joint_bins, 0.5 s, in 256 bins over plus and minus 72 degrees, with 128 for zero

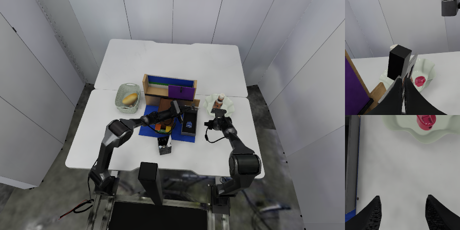R joints 7 92 -56 -7 34 13, 365 -275 134, 43 -2 -90, -2 -100 1, 44. L joints -36 124 -78 41 -45 -12, 427 -108 201, 46 -88 -8, -86 -42 -29, 0. Camera -158 -44 1065, 52 3 -85, 9 -100 3

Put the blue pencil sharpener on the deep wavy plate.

128 128 128 128 128 128 116 134 134 114 150 122 110 0
